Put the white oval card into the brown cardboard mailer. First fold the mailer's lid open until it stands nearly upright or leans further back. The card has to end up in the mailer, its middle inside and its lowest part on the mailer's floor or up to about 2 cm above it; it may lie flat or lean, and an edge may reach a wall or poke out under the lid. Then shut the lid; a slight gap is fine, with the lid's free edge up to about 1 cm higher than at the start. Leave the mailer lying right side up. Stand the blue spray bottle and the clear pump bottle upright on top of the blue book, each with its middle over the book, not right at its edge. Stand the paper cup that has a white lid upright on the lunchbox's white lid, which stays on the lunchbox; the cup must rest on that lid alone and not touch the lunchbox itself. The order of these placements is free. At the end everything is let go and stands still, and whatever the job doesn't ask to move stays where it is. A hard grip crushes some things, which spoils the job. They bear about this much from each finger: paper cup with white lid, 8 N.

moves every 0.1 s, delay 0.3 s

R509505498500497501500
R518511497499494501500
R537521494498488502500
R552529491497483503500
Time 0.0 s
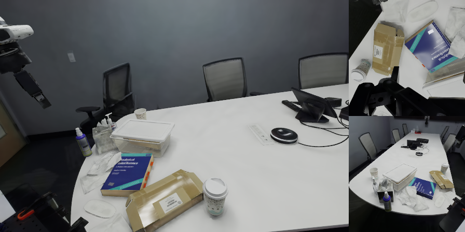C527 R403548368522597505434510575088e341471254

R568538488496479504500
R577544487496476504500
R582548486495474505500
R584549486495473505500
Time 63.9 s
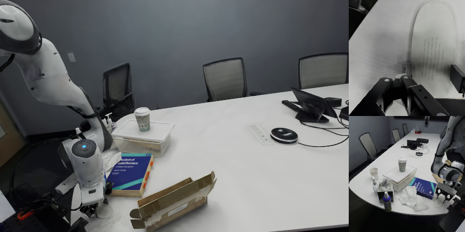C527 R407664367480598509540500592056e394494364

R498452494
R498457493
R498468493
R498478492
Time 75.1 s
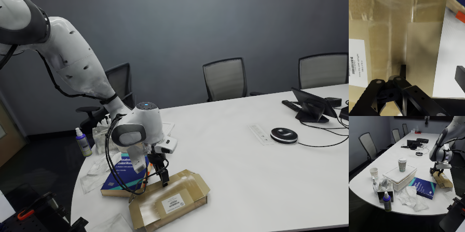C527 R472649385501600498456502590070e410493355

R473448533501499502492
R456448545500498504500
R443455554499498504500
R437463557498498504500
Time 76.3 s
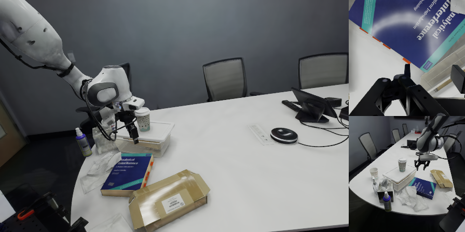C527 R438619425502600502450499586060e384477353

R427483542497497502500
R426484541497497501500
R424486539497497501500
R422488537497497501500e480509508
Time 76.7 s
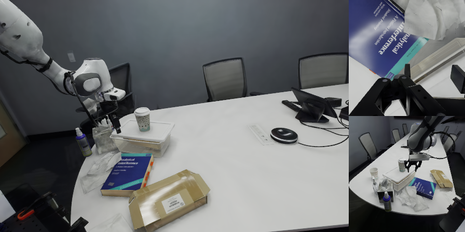C527 R414613439501600502446499584060e375475353

R419492534496498501500e481511510
R418496531496498501500
R420501525496498501500
R421506521496498500500
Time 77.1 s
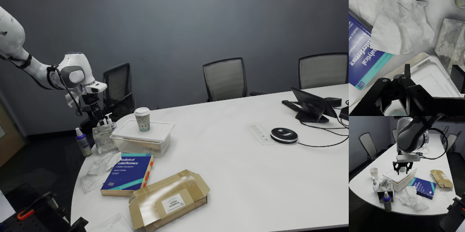C527 R389606451501600503443498582060e366475353

R431512516496498500500
R441516514496498500500
R459525510496499500500
R472532508496499500500
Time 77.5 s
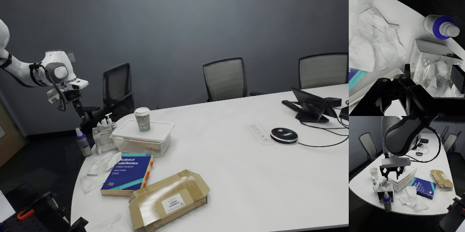C527 R364603458500600503441498581060e360477354

R485534506496500500500
R492534506497500500500
R496526506
R496518507
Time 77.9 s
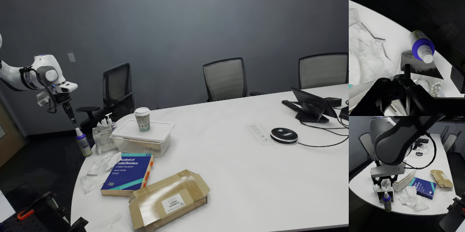C527 R350607460500600502439499579060e355480356

R495513506
R495510506
R495510505
R496510505
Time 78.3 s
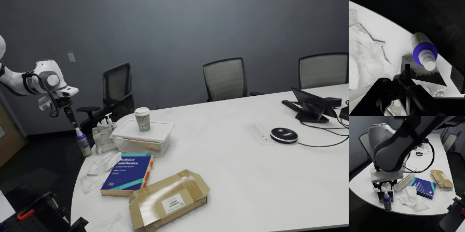C527 R350612460501600501439500579060e354484358

R496510504
R497508503
R498504502
hold
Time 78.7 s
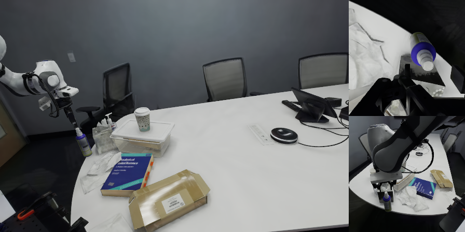C527 R349613460502600501439500579060e353484359

R500498499
R500497498
R500498496
R499498496
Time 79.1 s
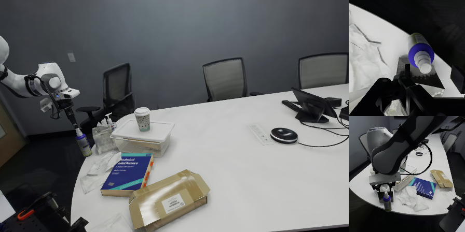C527 R349615462501600501440500580060e353486360

R499498496
R500498497
R500498498
R500497498
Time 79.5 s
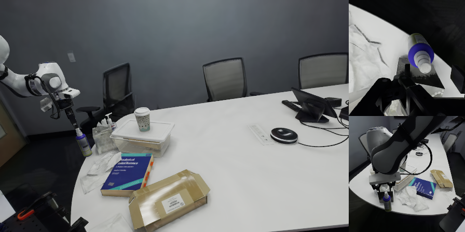C527 R349615462500600500440500580060e353486360

R500497498
R500498498
R500498498
R501499498
R501500498
R501501498
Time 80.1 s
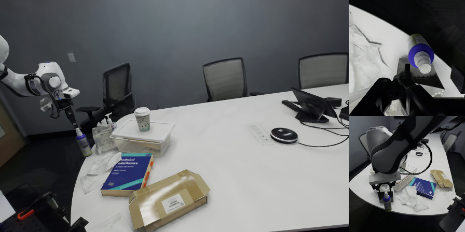C527 R349615461500600500440500580060e353486360

R501501498
R501510498
R502518498
R502524500
R501529503
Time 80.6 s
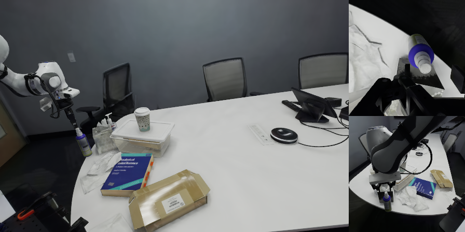C527 R349615461500600500439500579060e353486360

R501531507
R500533509
R500530510
R500528511
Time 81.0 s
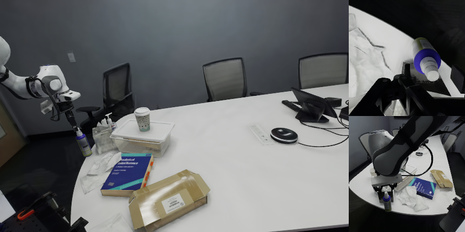C527 R349619459500600497439502579060e353487361

R500520512
R500514513
R500510514503500500490
R499508515503500500490
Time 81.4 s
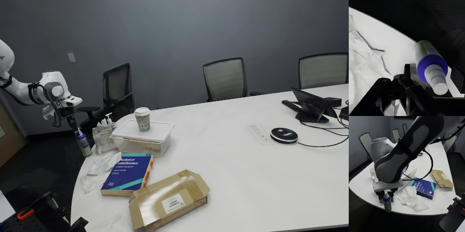C527 R349626457500600497439502579060e353490363

R499507515503500500492
R499507512
R500507508
R500504504
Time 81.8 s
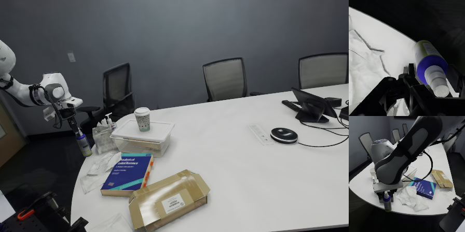C527 R349627458500600498439502579050e353492364

R500502502
hold
R499498499
R500498499
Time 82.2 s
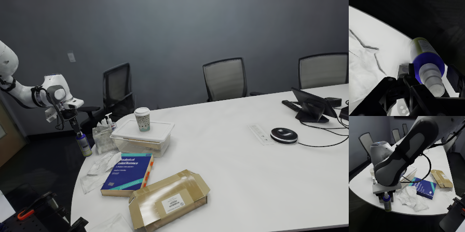C527 R349629461500600500439501579050e353494365

R500498498500500500460
R500498498500500500460
R500498498500500500460
R500498498500500500463
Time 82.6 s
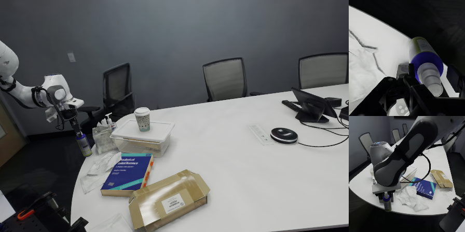C527 R349629461500600500439500579048e353494365

R500500497499500500471
R500500497499500500471
R500500497499500500471
R500500497
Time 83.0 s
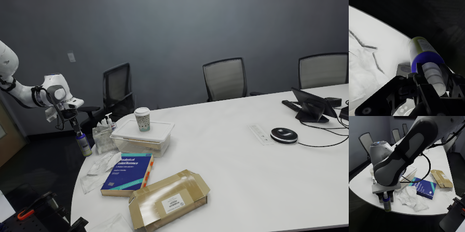C527 R349629462500600500439500579029e353494365

R500500497
R500500497
R500500497
R498489496
R496479495
R492460493
R489443493
R494430487
R502425480
R526432465
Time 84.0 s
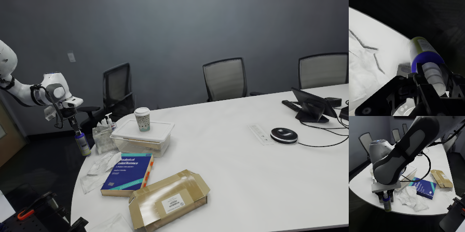C527 R348625461499600499439500579029e353492364

R545440452500502497490
R563454440500502497490
R572463433
R574472431
